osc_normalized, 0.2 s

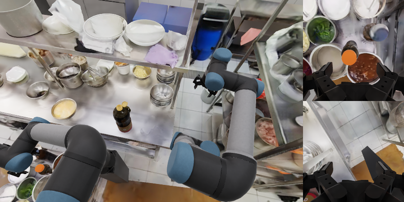R 333 -309 315, 2 0 -100, -66 -75 -1, 85. L -26 663 155, 0 0 -100, 96 -28 0, 85. Camera -192 32 1047, 53 -3 -85, -3 -100 2

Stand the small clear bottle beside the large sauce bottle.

[0.000, 0.000, 0.000, 0.000, 0.000, 0.000, -1.00, 0.003, -0.002, -0.001, -0.001, -0.004, 0.000, -1.00]
